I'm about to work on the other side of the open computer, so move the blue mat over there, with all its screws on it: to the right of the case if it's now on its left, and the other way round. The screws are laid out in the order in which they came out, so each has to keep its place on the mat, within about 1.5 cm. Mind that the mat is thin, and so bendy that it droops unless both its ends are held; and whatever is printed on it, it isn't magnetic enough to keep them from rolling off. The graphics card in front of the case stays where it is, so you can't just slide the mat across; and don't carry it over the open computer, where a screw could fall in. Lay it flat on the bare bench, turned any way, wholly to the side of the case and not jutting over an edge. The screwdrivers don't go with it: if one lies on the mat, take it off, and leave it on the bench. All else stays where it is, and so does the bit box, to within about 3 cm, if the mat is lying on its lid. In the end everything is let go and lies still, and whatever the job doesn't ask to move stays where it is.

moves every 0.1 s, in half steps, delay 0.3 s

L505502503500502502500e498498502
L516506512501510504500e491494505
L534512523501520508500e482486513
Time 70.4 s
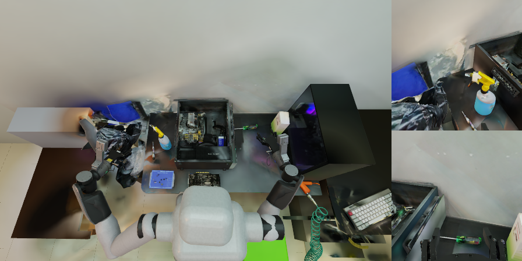C566 R588749358478529593597502523071e572773236 L396746336529558577593502464070e400750220

L549520533502528512500e472478518
L564530537502536516500e467472523
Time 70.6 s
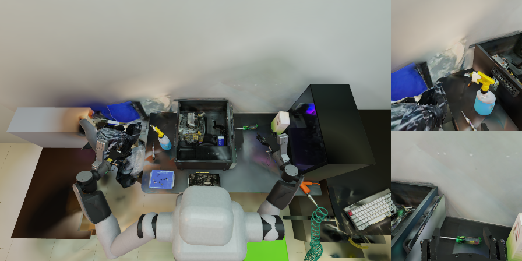C566 R588749358478529593597502523071e572773236 L397746336530558576593502462070e400750220

L576542535500544516500e462464528
L583554530500548516500e458456532
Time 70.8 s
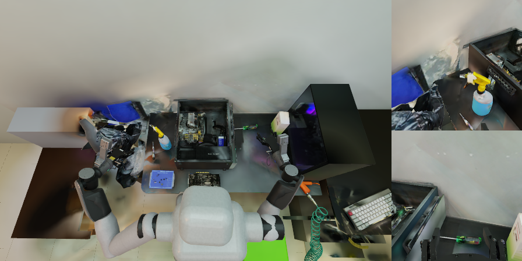C566 R588749358478529593597502523071e572773236 L401747339534558574589506455070e398748221

L584564520501550518500e459450534
L582576506499552518500e459446536
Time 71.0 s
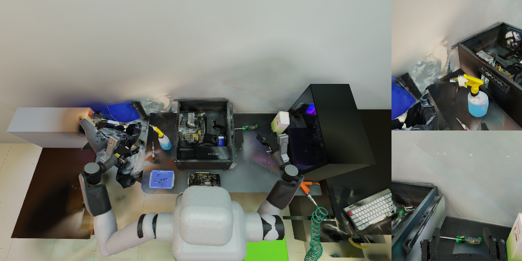C566 R588749358478529593597502523071e572773236 L408750343541559570581511443070e395745224

L574584491496552517500e459440538
L561590475494550515500e463434538
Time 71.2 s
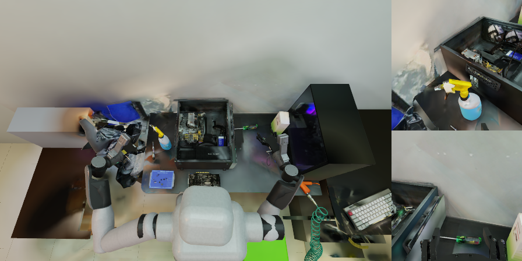C566 R588749358478529593597502523071e572773236 L417756346549561562569517430070e391740227

L545594459494546513500e467432535
L525592448492542511500e472432532
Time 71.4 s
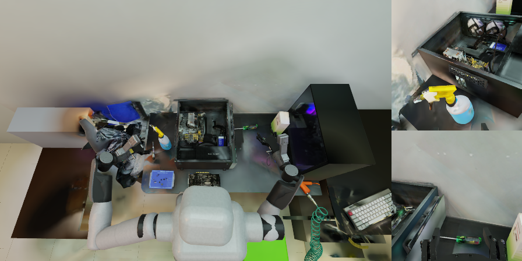C566 R588749358478529593597502523071e572773236 L425763346556564552553521418070e387735230

L505588437489538510500e476432532
L488578433491534509500e482432529
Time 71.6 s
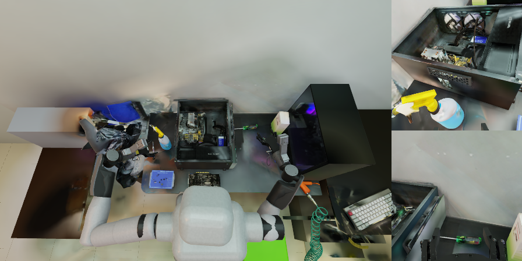C566 R588749358478529593597502523071e572773236 L432772343561568541537522410070e383728234

L476570431491528507500e485436524
L466556432489522506500e491442522
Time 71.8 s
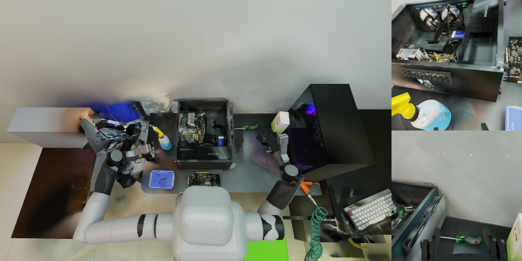C566 R588749358478529593597502523071e572773236 L434783335565571527518520404070e380720238

L460544437491518505500e494450517
L462530449495514505500e496458513
